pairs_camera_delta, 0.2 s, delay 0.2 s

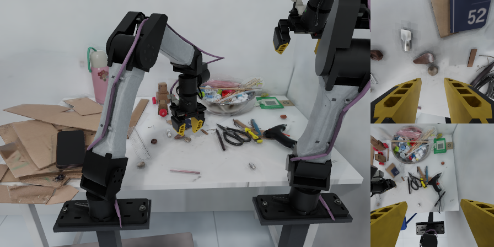R 309 -200 759, -2 54 84, 100 0 2, 94. L 9 24 929, 1 88 48, 90 -22 38, 40. Camera 509, 0 -88 -48

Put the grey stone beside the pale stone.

R: position x=+0 y=+0 z=+0 | L: position x=+0 y=+22 z=+14 rotation rx=-0.2 ry=-0.1 rz=+0.2 grip=+1
